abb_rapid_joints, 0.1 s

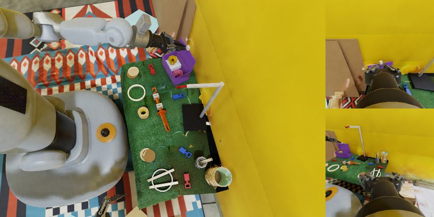R joints -118 75 71 137 19 -31 -36, 311 -328 177, 81 20 -55, 26 -96 4, 102. L joints 53 -53 -10 -109 -58 40 -36, 617 260 175, 87 1 -50, 0 -100 0, 14. Camera 422 -247 848, 7 34 -94, 98 -19 0
T_ROB_R: MoveAbsJ [-118.5,75.2,71.0,136.8,18.8,-31.3,-35.8], vmax, fine, tool0;
T_ROB_R: g_MoveTo 101.8;
T_ROB_L: MoveAbsJ [53.1,-52.8,-10.4,-109.4,-57.7,39.6,-36.2], vmax, fine, tool0;
T_ROB_L: g_MoveTo 13.5;

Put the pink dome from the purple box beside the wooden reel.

T_ROB_L: MoveAbsJ [46.7,-48.9,-4.8,-111.0,-76.3,42.3,-50.8], vmax, fine, tool0;
T_ROB_L: g_MoveTo 20.0;
